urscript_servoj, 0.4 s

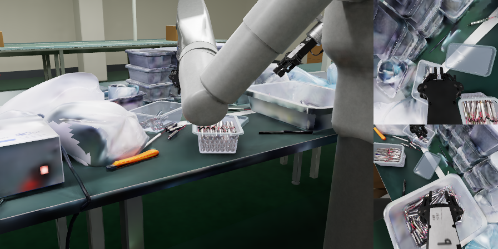R joints 19 45 -12 -117 4 58 66, 425 -157 157, 39 58 -72, 86 -50 7, 40. L joints -33 22 25 -98 39 68 -71, 540 145 102, 53 -23 -82, -69 -68 -25, 10. Camera -383 718 315, 81 -52 -28, -54 -84 0
servoj([0.3381, 0.7928, -0.2030, -2.0394, 0.0755, 1.0156, 1.1441]) # right
rq_move(108) # right
servoj([-0.5811, 0.3892, 0.4416, -1.7060, 0.6841, 1.1886, -1.2449]) # left
rq_move(218) # left

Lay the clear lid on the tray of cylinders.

servoj([0.8539, 0.7054, -0.8113, -1.7645, -0.0021, 0.9993, 1.3911]) # right
rq_move(243) # right
servoj([-0.8962, 0.2337, 0.7662, -1.2124, 0.6949, 1.1331, -1.3112]) # left
rq_move(255) # left
